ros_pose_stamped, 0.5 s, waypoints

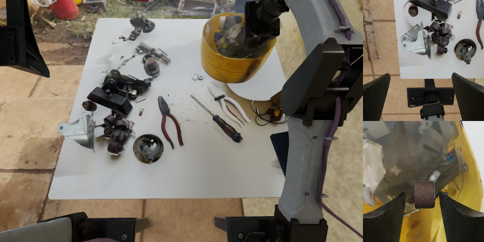R 563 -239 117, 48 -1 -88, 1 -100 1, 47. L 273 276 316, 47 -1 -88, 1 -100 1, 87. Camera 57 3 559, 43 0 -90, -1 -100 0
right_pose: {position: {x: 0.5630, y: -0.2393, z: 0.1171}, orientation: {x: 0.969, y: 0.009, z: 0.247, w: 0.005}}
right_gripper: {position: 0.0469}
left_pose: {position: {x: 0.2730, y: 0.2764, z: 0.3162}, orientation: {x: 0.971, y: 0.004, z: 0.240, w: 0.005}}
left_gripper: {position: 0.0870}

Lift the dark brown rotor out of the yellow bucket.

right_pose: {position: {x: 0.5617, y: -0.2403, z: 0.1336}, orientation: {x: 0.965, y: 0.015, z: 0.261, w: 0.008}}
right_gripper: {position: 0.0464}
